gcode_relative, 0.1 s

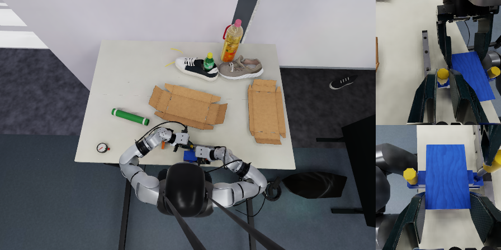R 177 -48 46, 2 68 -73, 100 -3 0, 46. L 221 -15 79, -16 -83 -53, -98 19 0, 14. Camera 14 4 1000, 33 0 -95, 6 -100 2

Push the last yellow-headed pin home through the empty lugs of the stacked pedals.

T1 G91 G1 X0.0 Y0.0 Z0.0 A0.0 B0.0 C0.0 S0.0
T2 G91 G1 X-0.2 Y-0.8 Z0.0 A0.0 B0.0 C0.0 S0.0
